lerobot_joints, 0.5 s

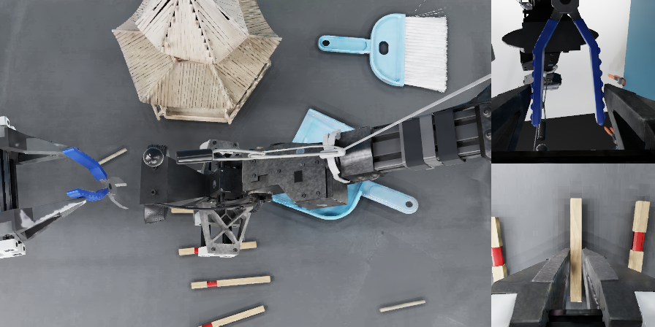R joints 2 31 5 2 30 -1, -14 67 16, -1 41 -91, 100 2 0, 7. L joints -40 -36 79 113 57 42, -16 197 198, 20 -97 -13, 98 20 -1, 53. Camera -171 -8 809, 27 1 -96, 2 -100 -1
{"right_j1.pos": 1.6, "right_j2.pos": 31.5, "right_j3.pos": 4.6, "right_j4.pos": 1.5, "right_j5.pos": 30.1, "right_j6.pos": -0.8, "right_grip.pos": 10, "left_j1.pos": -39.9, "left_j2.pos": -36.2, "left_j3.pos": 79.4, "left_j4.pos": 112.7, "left_j5.pos": 57.1, "left_j6.pos": 42.4, "left_grip.pos": 77}

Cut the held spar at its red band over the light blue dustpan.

{"right_j1.pos": 1.6, "right_j2.pos": 31.4, "right_j3.pos": 4.6, "right_j4.pos": 1.5, "right_j5.pos": 30.1, "right_j6.pos": -0.8, "right_grip.pos": 32, "left_j1.pos": -39.9, "left_j2.pos": -36.2, "left_j3.pos": 79.4, "left_j4.pos": 112.7, "left_j5.pos": 57.1, "left_j6.pos": 42.4, "left_grip.pos": 73}
